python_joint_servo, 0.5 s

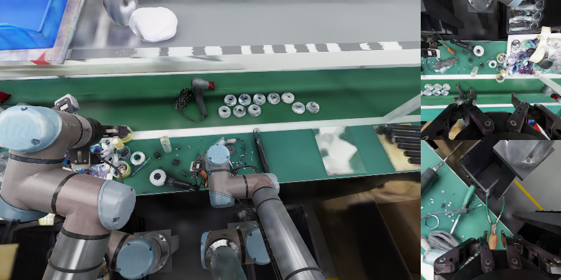R joints 90 -108 145 -126 -90 -45, 281 -76 77, 0 0 -100, -72 69 0, 36. L joints 72 -125 112 -101 -81 -15, 375 271 407, 44 3 -90, 0 100 3, 87. Camera 73 -3 968, 41 -8 -91, -9 -99 5
right.servo_j([1.570, -1.887, 2.527, -2.203, -1.572, -0.790])
right.gripper.move(0.036)
left.servo_j([1.250, -2.186, 1.963, -1.770, -1.407, -0.267])
left.gripper.move(0.087)

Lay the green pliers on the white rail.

right.servo_j([1.574, -1.717, 2.617, -2.462, -1.573, -0.785])
left.gripper.move(0.088)
